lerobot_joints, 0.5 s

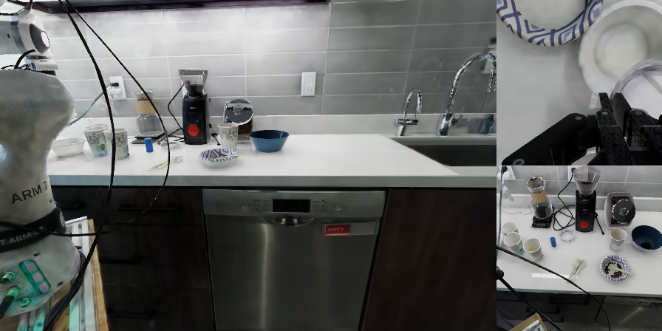R joints 105 25 -22 -93 9 119 110, 680 -46 171, 4 -2 -100, 88 -47 5, 11. Camera -554 -136 301, 78 -52 -34, -56 -83 -2
{"j1.pos": 104.9, "j2.pos": 24.7, "j3.pos": -21.9, "j4.pos": -93.0, "j5.pos": 9.0, "j6.pos": 118.6, "j7.pos": 110.1, "grip.pos": 12}

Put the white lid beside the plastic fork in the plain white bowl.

{"j1.pos": 103.4, "j2.pos": 32.3, "j3.pos": -20.8, "j4.pos": -85.6, "j5.pos": 11.5, "j6.pos": 117.1, "j7.pos": 111.2, "grip.pos": 0}
